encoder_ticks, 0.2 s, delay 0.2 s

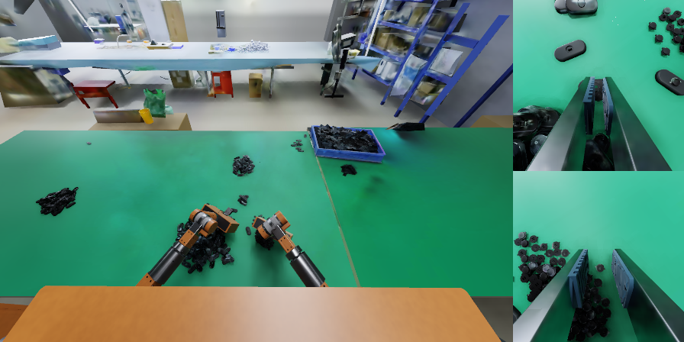R joints 115 -104 -123 -73 -24 89 64, 432 -101 40, 43 -26 -86, -51 -86 0, 24. L joints -92 -97 125 -94 4 70 2, 488 125 32, 41 -30 -86, -59 -81 0, 7. Torso joints 244. Base. Camera 60 -1 835, 69 0 -72, 0 -100 0
3360,869,644,1215,1772,3062,2781,24,999,943,3466,976,2090,2841,2068,7,244,0,0,2048

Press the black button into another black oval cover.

3359,869,643,1227,1772,3051,2787,24,992,941,3464,993,2088,2832,2069,3,244,0,0,2048
